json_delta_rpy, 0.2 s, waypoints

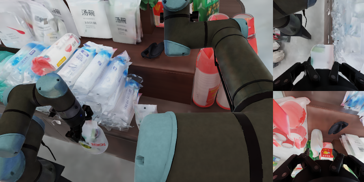R 707 -90 496, 70 11 -71, -15 99 0, 88. L 214 188 288, 0 1 -100, 100 0 0, 71. Camera -16 -232 980, 54 32 -78, 33 -93 -16

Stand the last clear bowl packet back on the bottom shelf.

{"right": {"position": {"x": 54.6, "y": -4.3, "z": -5.0}, "rotation": {"roll": 0.0, "pitch": 0.0, "yaw": -9.8}}, "left": {"grip": 0.40}}
